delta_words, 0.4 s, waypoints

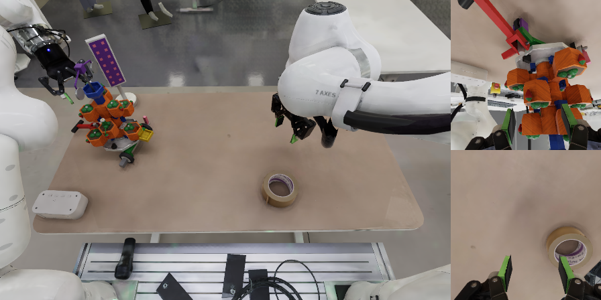R 167 546 432, 0 100 -1, 53 -1 -85, 67. L -474 530 573, 47 72 -52, 73 2 69, 65. Camera 721, -2 83 56, 100 2 0

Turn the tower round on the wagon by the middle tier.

R right 0 open 1 L right 11 down 10 near 10 cw 1 close 1
